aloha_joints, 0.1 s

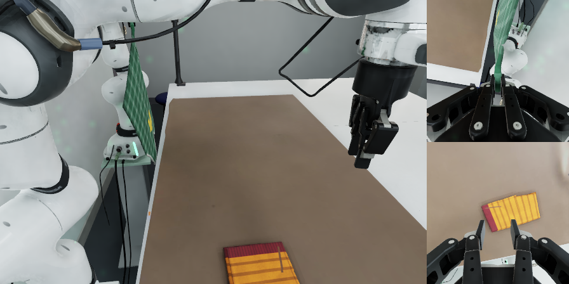R joints -25 5 24 -86 -3 90 16, 581 -418 340, 0 0 -100, -27 -96 0, 40. L joints -29 -14 -38 -75 4 36 15, 111 144 506, -8 49 -87, -96 -26 -5, 12. Camera 297 -800 595, 7 87 -49, 100 -8 0
[-0.513, -0.246, -0.659, -1.310, 0.062, 0.633, 0.270, 0.14, -0.441, 0.087, 0.426, -1.498, -0.048, 1.574, 0.273, 0.45]

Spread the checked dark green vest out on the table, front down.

[-0.537, -0.181, -0.729, -1.286, 0.001, 0.644, 0.205, 0.00, -0.441, 0.087, 0.426, -1.498, -0.048, 1.574, 0.273, 0.46]
